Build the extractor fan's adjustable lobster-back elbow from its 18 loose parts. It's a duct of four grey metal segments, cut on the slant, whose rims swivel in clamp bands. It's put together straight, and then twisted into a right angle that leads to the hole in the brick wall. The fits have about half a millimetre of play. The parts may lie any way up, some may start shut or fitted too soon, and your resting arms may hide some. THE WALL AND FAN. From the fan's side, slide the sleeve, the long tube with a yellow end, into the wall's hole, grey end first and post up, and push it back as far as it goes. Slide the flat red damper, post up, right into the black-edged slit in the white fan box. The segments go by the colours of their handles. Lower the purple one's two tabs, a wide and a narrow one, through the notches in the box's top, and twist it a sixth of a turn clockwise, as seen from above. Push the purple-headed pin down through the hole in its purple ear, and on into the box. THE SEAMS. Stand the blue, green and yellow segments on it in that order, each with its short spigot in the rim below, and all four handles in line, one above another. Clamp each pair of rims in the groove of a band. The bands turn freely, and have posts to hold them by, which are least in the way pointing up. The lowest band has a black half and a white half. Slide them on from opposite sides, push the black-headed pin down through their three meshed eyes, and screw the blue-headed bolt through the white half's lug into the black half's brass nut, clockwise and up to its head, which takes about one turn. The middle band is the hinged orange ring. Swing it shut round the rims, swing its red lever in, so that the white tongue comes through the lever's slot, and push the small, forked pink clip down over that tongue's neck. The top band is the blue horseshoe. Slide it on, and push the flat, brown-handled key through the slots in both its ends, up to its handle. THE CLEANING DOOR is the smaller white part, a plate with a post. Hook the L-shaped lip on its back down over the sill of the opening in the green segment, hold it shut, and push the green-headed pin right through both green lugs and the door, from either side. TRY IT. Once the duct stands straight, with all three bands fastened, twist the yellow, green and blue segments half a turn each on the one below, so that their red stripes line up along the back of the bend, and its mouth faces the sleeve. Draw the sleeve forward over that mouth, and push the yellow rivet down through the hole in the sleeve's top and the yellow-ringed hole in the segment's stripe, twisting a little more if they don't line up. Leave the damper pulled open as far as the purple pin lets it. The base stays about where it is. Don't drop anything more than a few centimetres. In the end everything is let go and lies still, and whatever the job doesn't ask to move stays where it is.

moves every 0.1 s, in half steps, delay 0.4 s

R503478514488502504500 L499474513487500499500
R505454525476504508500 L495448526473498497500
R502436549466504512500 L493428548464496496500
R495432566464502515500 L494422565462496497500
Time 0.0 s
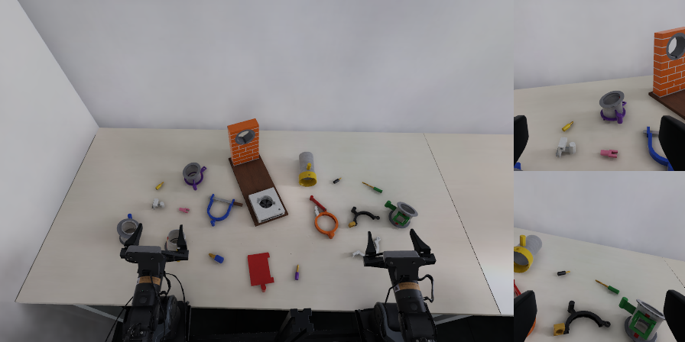C555 R585684325509515598598478495099 L432682332497511599599515501098

R482452576467496517495 L490438574469496499500
R472468577475492517495 L486450577478496500500
R465480573480490516500 L483460577485496505500
R455488569486486515491 L482462579495496508500
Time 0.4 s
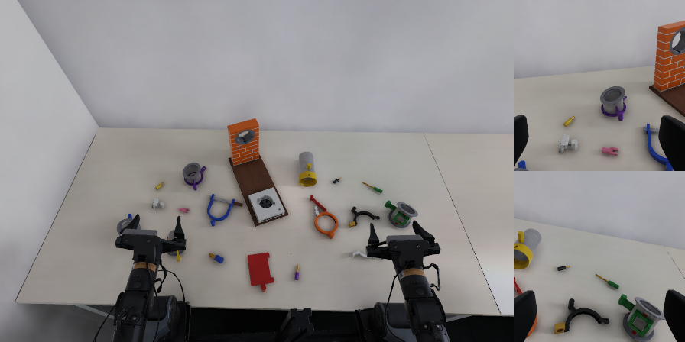C555 R585675333509535593598483497099 L432672340496531595599514500098

R448492566490484515492 L483462582503498509500
R443494563496484514500 L483458582510498511500
R439492565500484514492 L493448581520502510500
R437494568502484516492 L504438579526506507500
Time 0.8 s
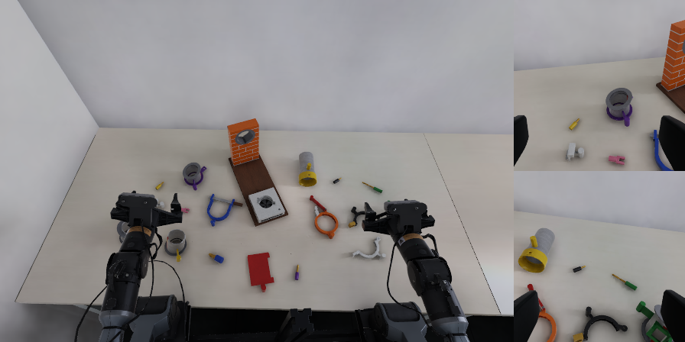C555 R580672343501546589600491503091 L430666351494540592599516500098

R441494565502488516495 L509438570529510507500
R445488569509490515492 L520436568530514505500
R450482577515494514492 L528436568530518505500
R458478573516496513500 L526442562528518504500
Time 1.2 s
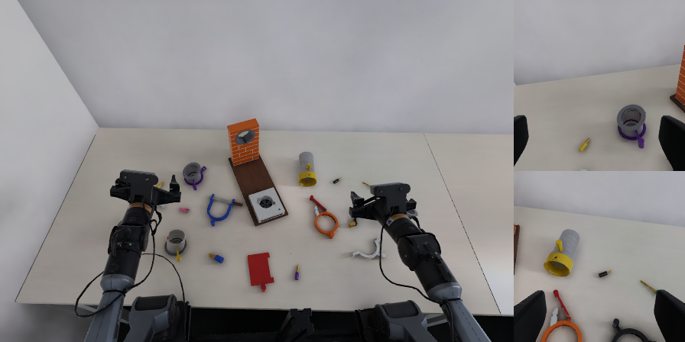C555 R569674354487550586599501514081 L428660364492532594597523500098

R468470572521502511493 L532462568522522502500
R476466570525506509494 L536482576515526503500
R480462571526510507500 L537496579509526504500
R477486569517510506491 L539510575506528502500
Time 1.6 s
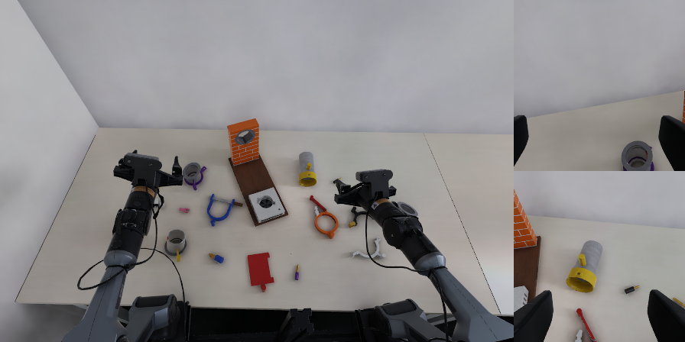C555 R562674364481546587598507517073 L431654374498521598596527497098

R474512566508510505491 L540520571503530502500
R470530561501508506495 L542528568502530501500
R466542556499508502491 L544536562498532499500
R466550552496510500492 L545544555496532495500
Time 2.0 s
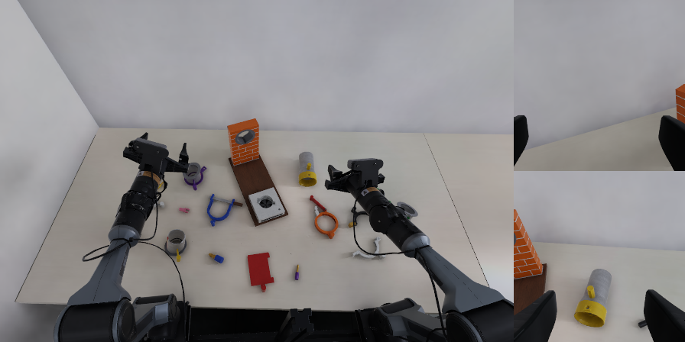C555 R557671374482536591598511515064 L436655386511517598594530485098

R471550548497510498500 L542544546494532494500
R474556543495512497492 L543548537493532493500
R475560539494512494492 L543550530491532492500
R477560532493512493500 L539548525491530492500
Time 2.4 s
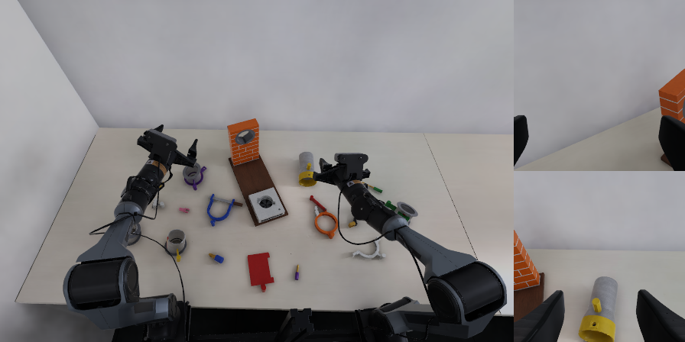C555 R551681384485539591599513510052 L444664398529520594589529466098

R480566527492512490492 L537550519490528489500
R482570524493512488492 L536552514489528488500
R484568521493512488500 L535550508489528488500
R489558514495512490495 L532550502488528490500
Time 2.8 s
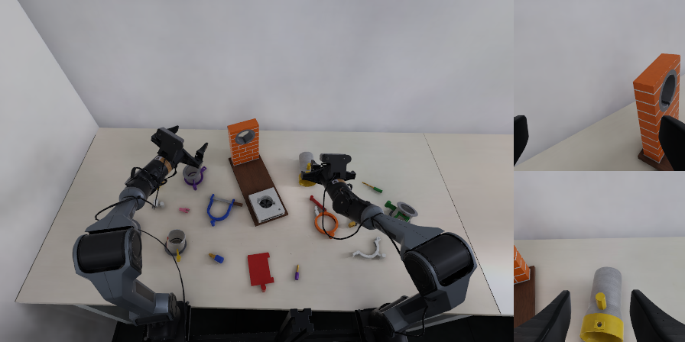C555 R547692388491544589599511504045 L449673402543524587584525451098

R493546510495510490500 L529546500488526490500
R496536509497508491500 L525542497488522490500
R497526508498506492500 L520532499492518490500
R497512508500504496500 L517524496494514491500
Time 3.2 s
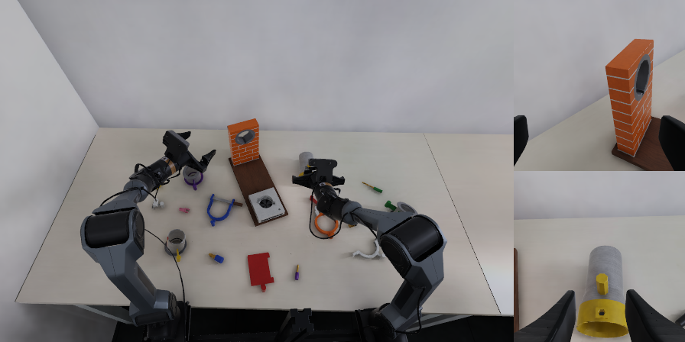C555 R544704391499549587600505498036 L455683403557527577576516438098

R498500506 L512516496494512491500
R500494507 L509514497493510493500
R500494507 L508512498494510494500
R498494506 L508510498496508495500
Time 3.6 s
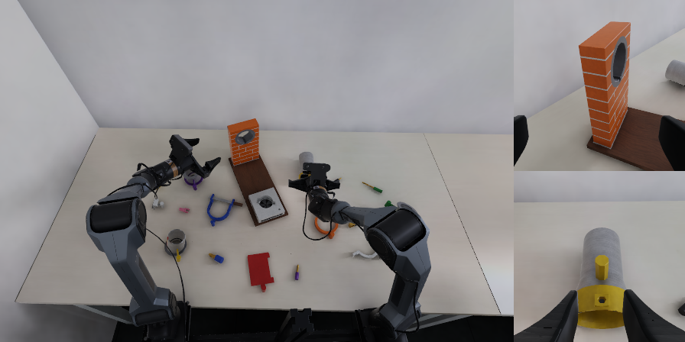C555 R544710391504552585600501494034 L459690402566529569570509429098

R498494506 L508510498496508495500
R498494506 L506510499494508494500
R500498504 L504506500497506493500
L502502501499504494500
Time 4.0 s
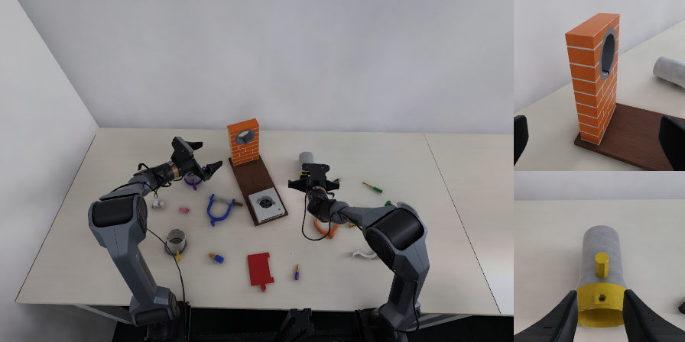C555 R544710391505552585600501494034 L460693401571530564566505425098

hold
L501494503
L501494503
L500494504
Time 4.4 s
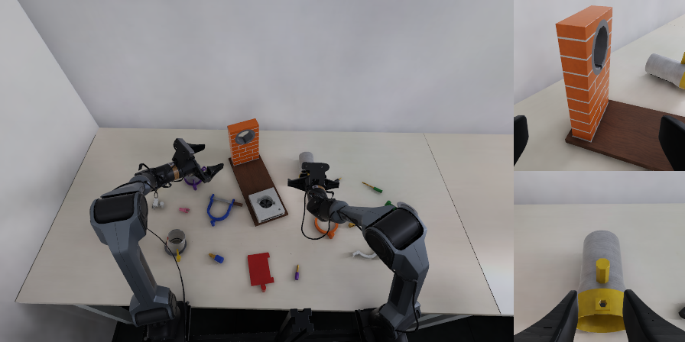C555 R543710392505551586600500494034 L461695401573530561564502423098

L501496503
hold
hold
hold
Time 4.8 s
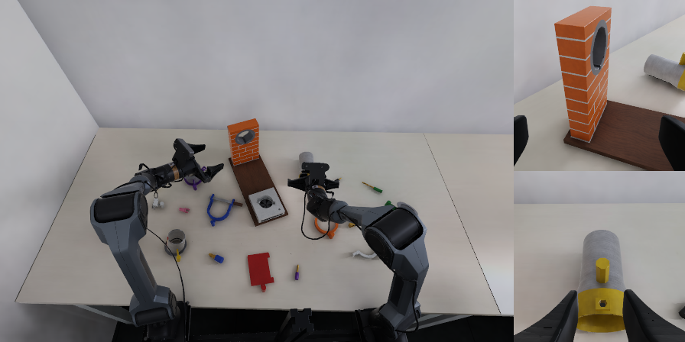C555 R543710392505551586600500494034 L461695401574529561563502423098

R504504517
R505510532503500499500
R507510533
R508512532503500499495
R508510529502500501495
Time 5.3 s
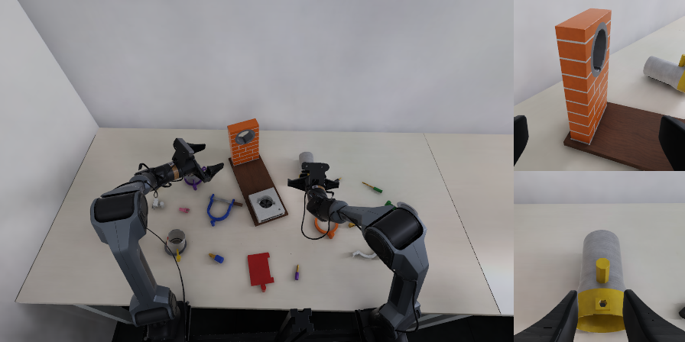C555 R543710392505551586600500494034 L461695401574529561563502422098

R505510525
R504506519
R502508516
R502508516
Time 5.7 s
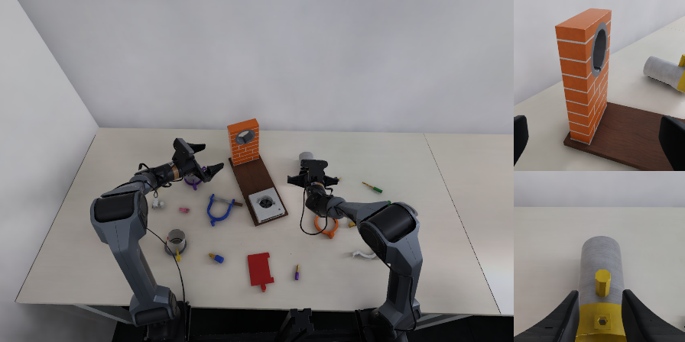C555 R544712398506549587600499494030 L461695401574529561563501422098

R502510516
R502510516
R502508511
R501506506
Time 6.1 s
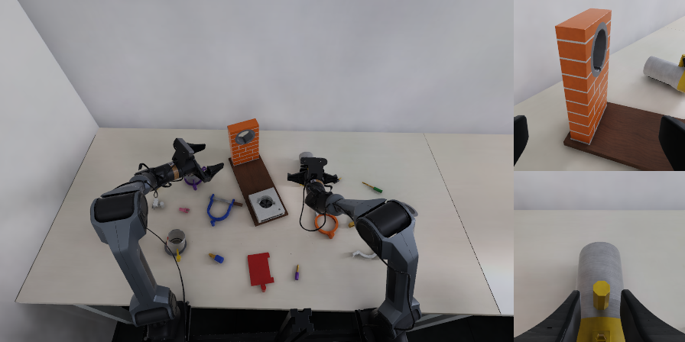C555 R544713401506549587600499493030 L461695401574529561563501422098

R501504503
hold
hold
hold
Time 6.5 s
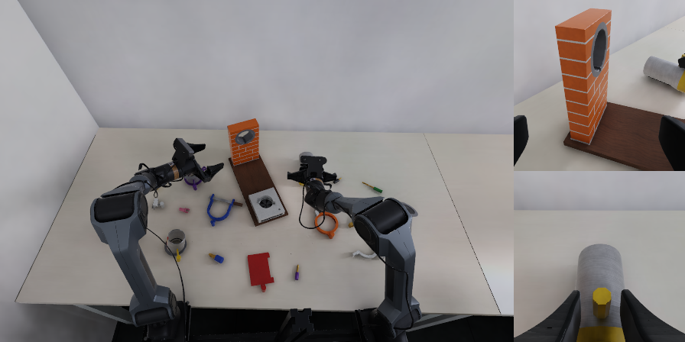C555 R544714402506549587600499494030 L461695401574529561563501422098

R502502501499500502477
R502502501500500500477
R500500500500500500489
R500500500500500500494
R500500500500500500494
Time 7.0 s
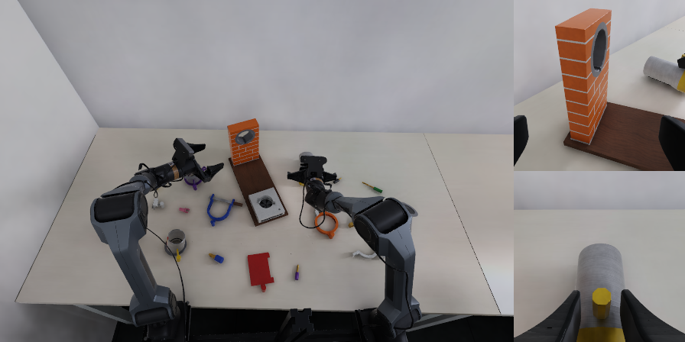C555 R544714402506549587600500494018 L461695401574529561563501422098

R500500500500500500494
hold
hold
hold
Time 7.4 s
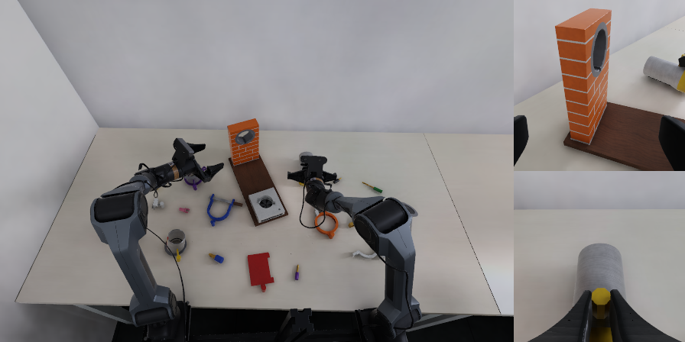C555 R545714402506549587600500494013 L461695401574529561563501422098

hold
R490470501502496501490
R480440501502494504490
R443422506508482510490
R412406514517474518490
R399406516520470520490
R396414509520470520490
R405424503517472518490
R410426496515472517490
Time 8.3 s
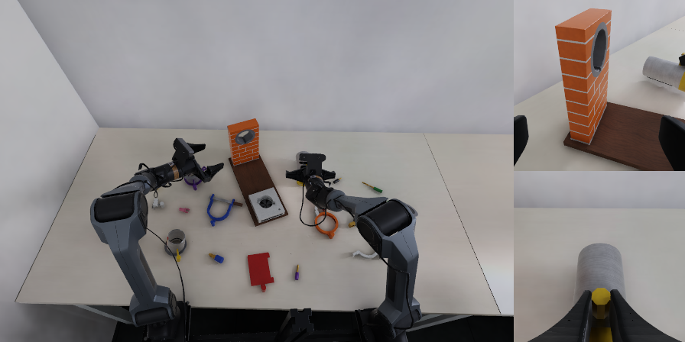C555 R537709403495550587600505503013 L461695401574529561563501422098

R409428493514472516490
R410428492512472518490
R410428485509472515490
R409432479507470514490
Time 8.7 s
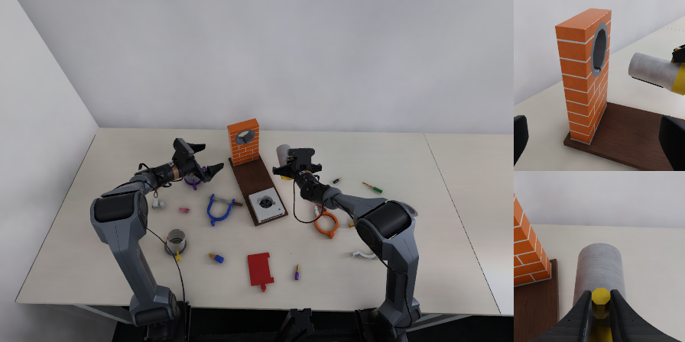C555 R524704403478546586598513518013 L461695401574529561563501422098

R411436476505470510490
R413450465497472505490
R417466456491472499490
R440470464494480498490
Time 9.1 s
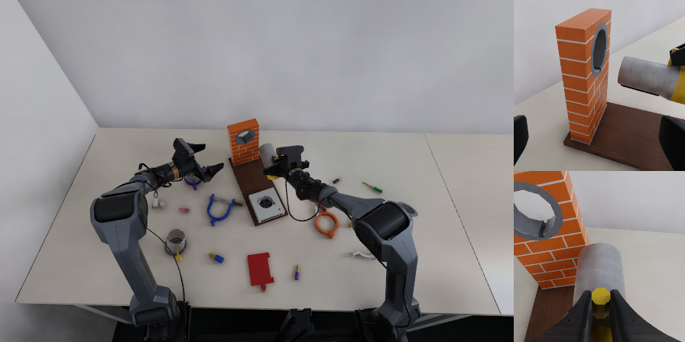C555 R509700400460545580592520534013 L461695401574529561563501422098

R462480466489488491490
R476486468488492482490
R488470482495502478490
R493456496503508485490
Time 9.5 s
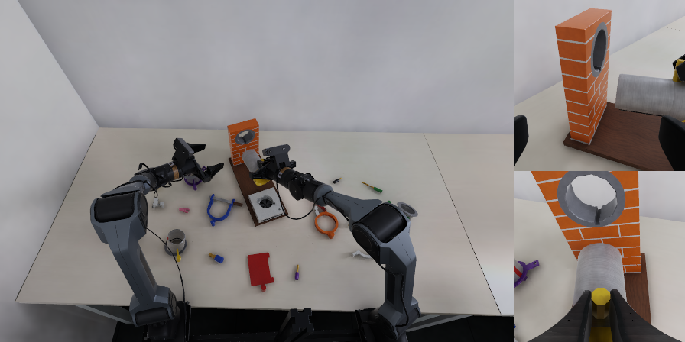C555 R498700394451552570587521544013 L461695401574529561563501422098

R497438508513514484490
R489404521527514491490
R485380531537518498490
R478386541536512504490
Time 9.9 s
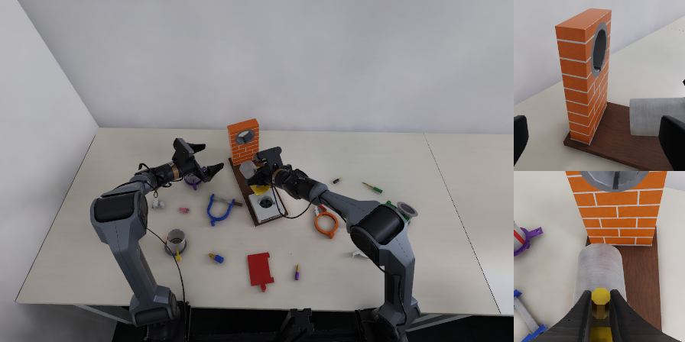C555 R498703390460565564589512543013 L461695401574529561563501422098

R475402546529506507490
R478436531518500505490
R487464513509500501490
R493476503
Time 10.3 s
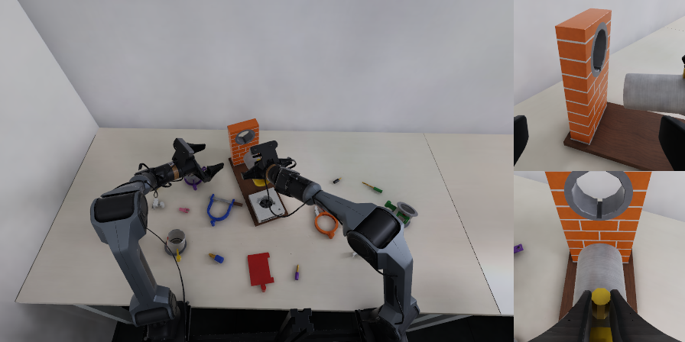C555 R498691395471557577594502535013 L461695401574529561563501422098

R494474498
R492470497505496503490
R491470496507496504490
R491472496505496503490
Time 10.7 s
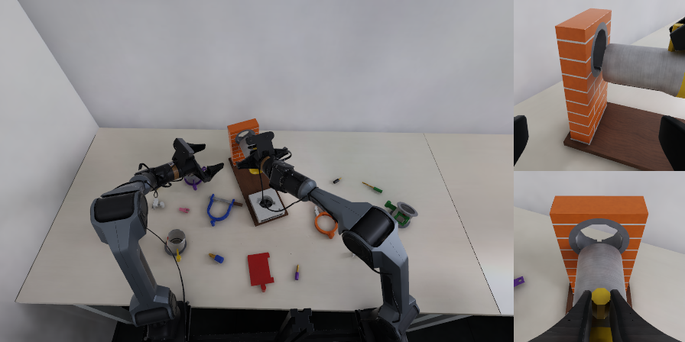C555 R496688400472553580594500533013 L461695401574529561563501422098

R491474496504496505490
R492478497505498503490
R494486498
R497494498
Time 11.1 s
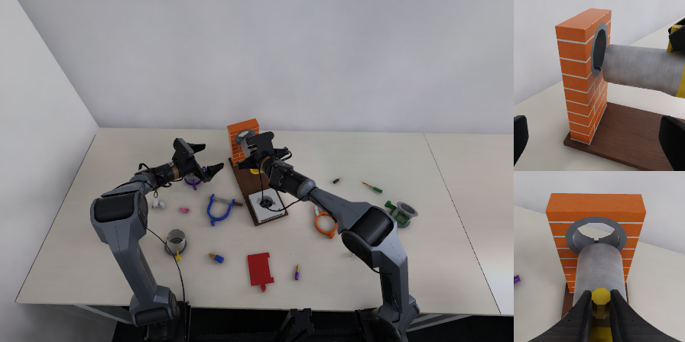C555 R496687400472553580594499534013 L461695401574529561563501422098

hold
hold
hold
hold
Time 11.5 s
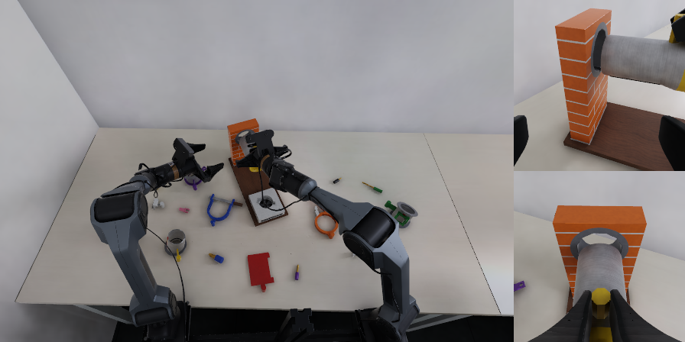C555 R495684400470551581594500534013 L461695401574529561563501422098

hold
R497500505
R495496508503500502490
R495496508
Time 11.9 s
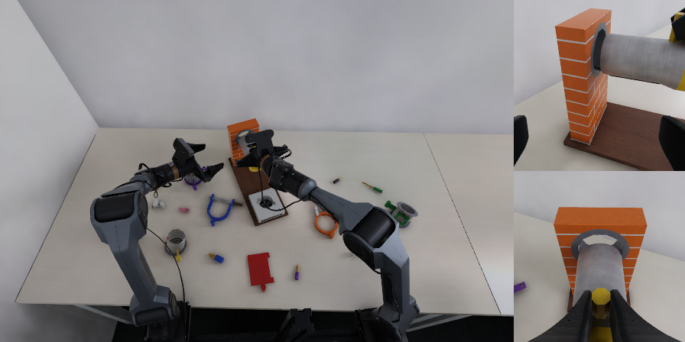C555 R495684400470551581594500534013 L461695401574529561563501422098

R496504507
R498508503
R498512503
R498512503
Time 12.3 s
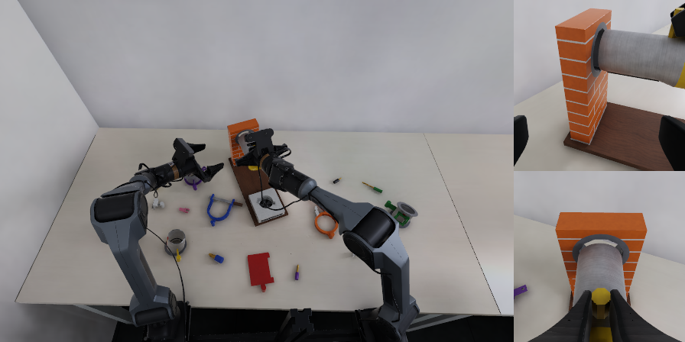C555 R494682400470549582594501534013 L461695401574529561563501422098

R499512502
R499512502
R499508502
R499504502
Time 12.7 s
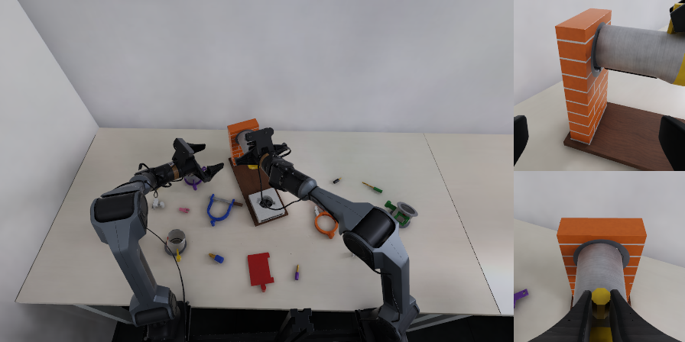C555 R494682401470548582594501534013 L461695401574529561563501422098

hold
hold
hold
hold
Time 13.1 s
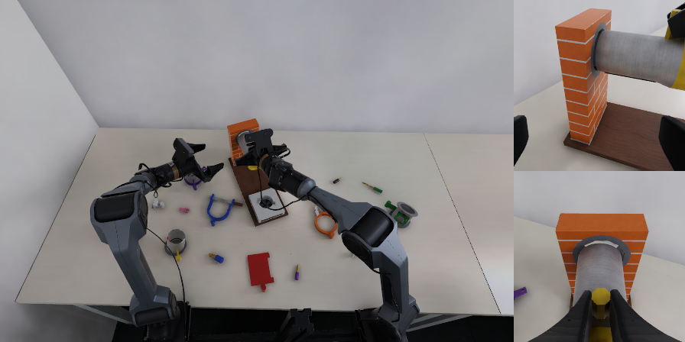C555 R494683401470549582594501534013 L461695401574529561563501422098

hold
R503500499
R503502499
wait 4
R502502504
R503500509499502497490
R503500509
R502500511
R503500514
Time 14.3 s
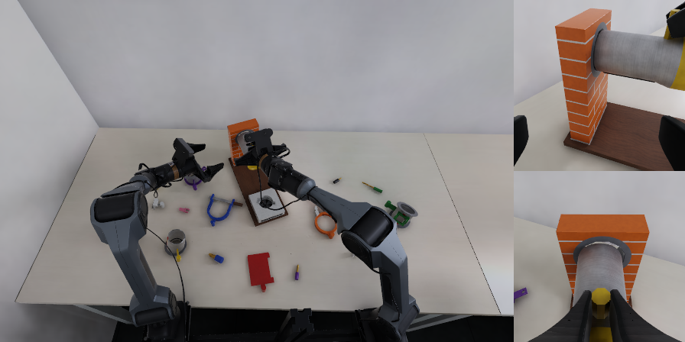C555 R494683401470549582594501534013 L461695401574529561563501422098

R500500500500500500490
hold
hold
hold
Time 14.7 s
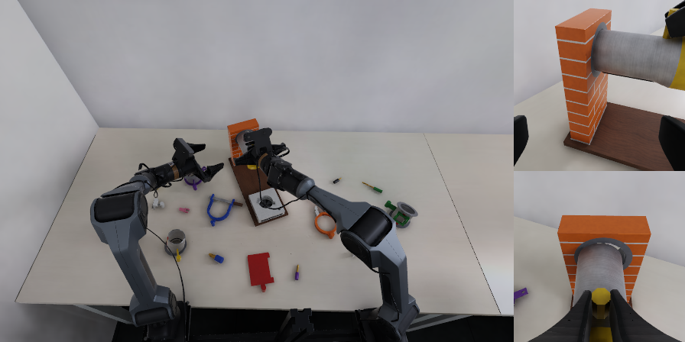C555 R493683401470549582594500534013 L461695401574529561563501422098

hold
R506500499500502500490
R511502498
R510500499
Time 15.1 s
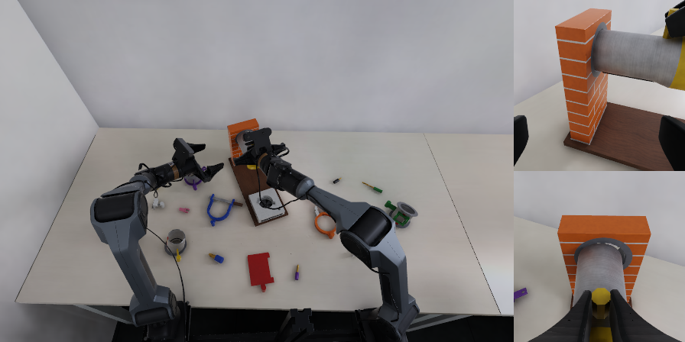C555 R493683401470549582594500534013 L461695401574529561563501422098

R510498499
R509494501
R509494501
R509492501
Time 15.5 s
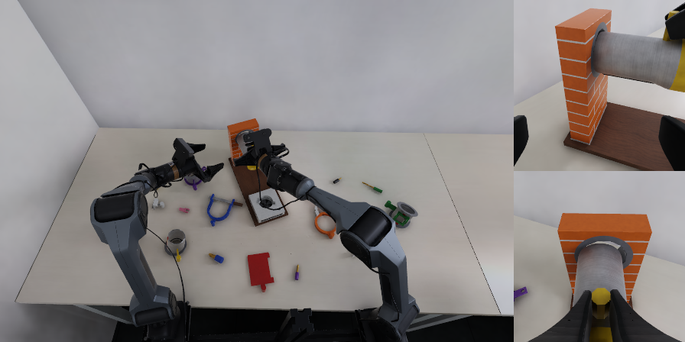C555 R493684401470549582594500535013 L461695401574529561563501422098

R509492501
R509494501
R506498502
R504500500
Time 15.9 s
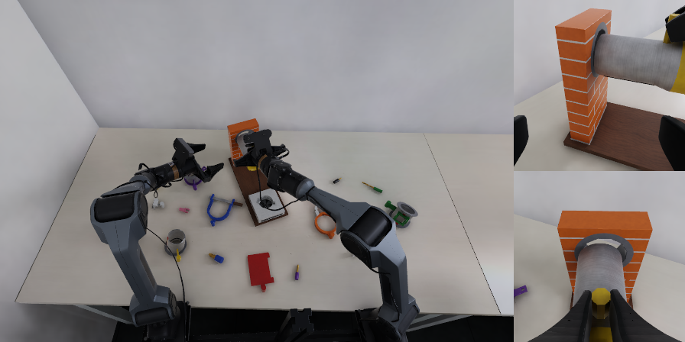C555 R493684401470549582594500535013 L461695401574529561563501422098

R504502500
hold
hold
hold
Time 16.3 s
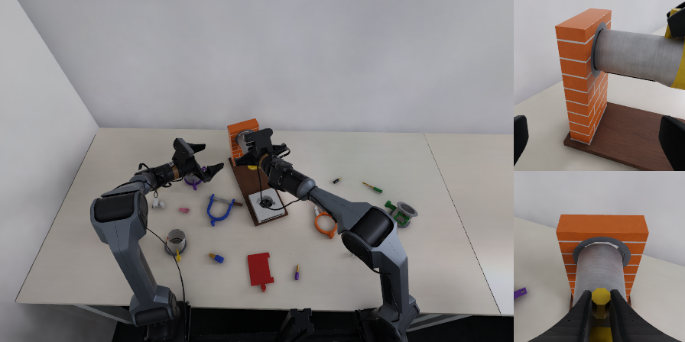C555 R494683401470549582594500534013 L461695401574529561563501422098

hold
hold
hold
R499502502
R497502501
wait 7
R498502503
R498502503
R497502505
R497502508
R497502508
R499500509
R500500507
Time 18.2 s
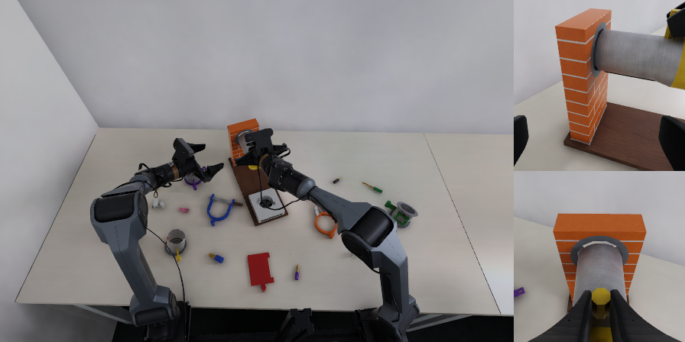C555 R494683401471549582594500534013 L461695401574529561563501422098

R498500506
R500500504
hold
hold
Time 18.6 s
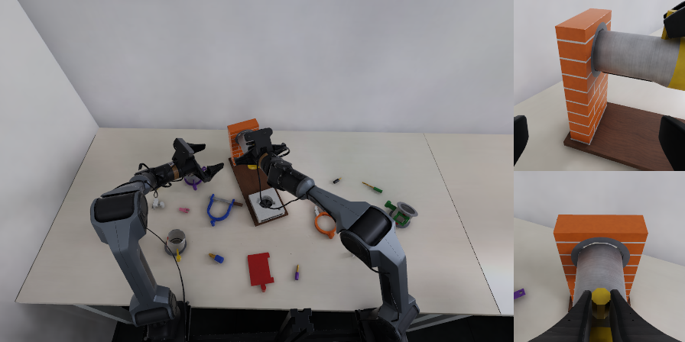C555 R494683402470549582594500534013 L461695401574529561563501422098

hold
R497500508
R497500512
R496500514
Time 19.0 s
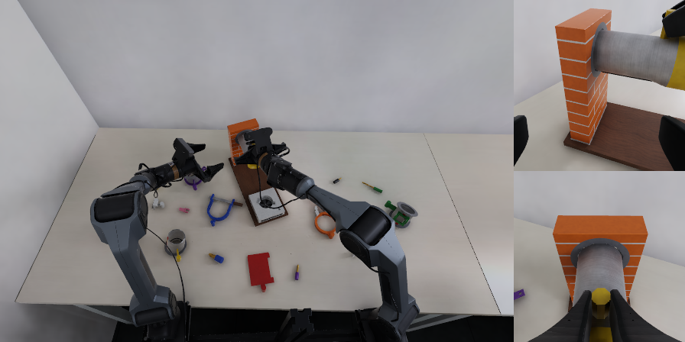C555 R494683402471549582594500534013 L461695401574529561563501422098

R495498516
R495498516
R496498514
R494498513
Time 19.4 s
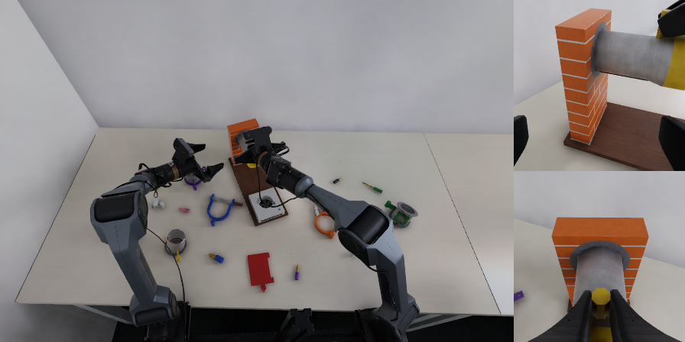C555 R493683404471549582594500534013 L461695401574529561563501422098

R493498515
R494498513
R496498514
R495498516
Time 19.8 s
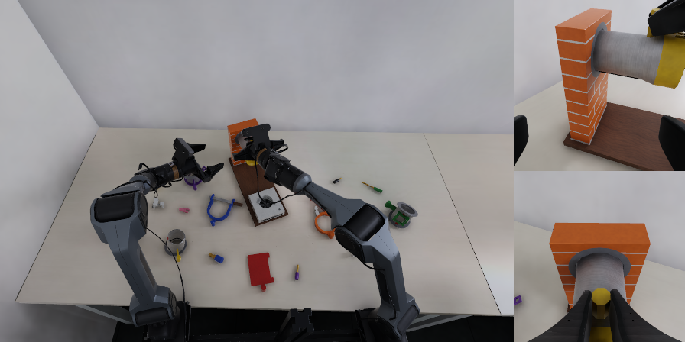C555 R493683406471549582594500534013 L461695401574529561563501422098

R494498513
R494498513
R493496515
R494496513
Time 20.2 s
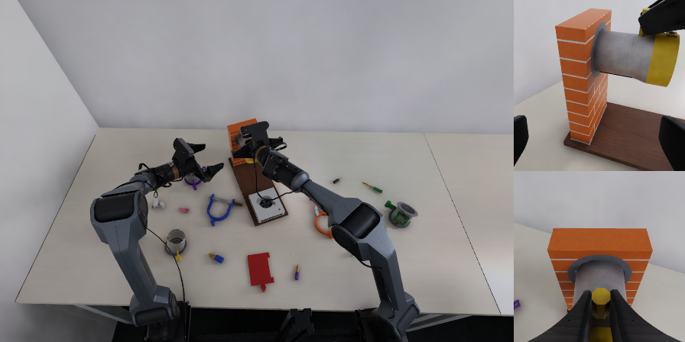C555 R492683409471549582594500533013 L461695401574529561563501422098

R496496514
R493496515502500501490
R494496513
R495496516
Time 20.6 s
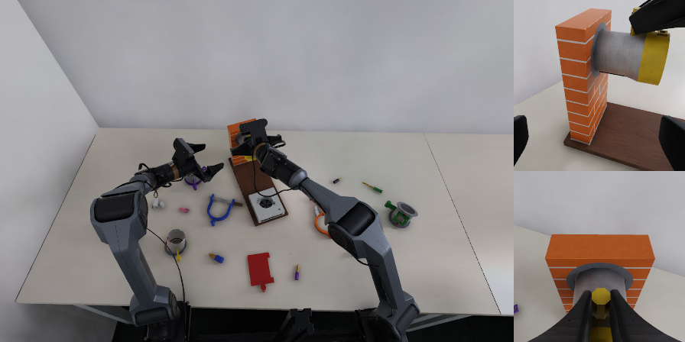C555 R491683411471550582594500533013 L461695401574529561563501422098

R495496516
R495496516
R493496515
R495496516
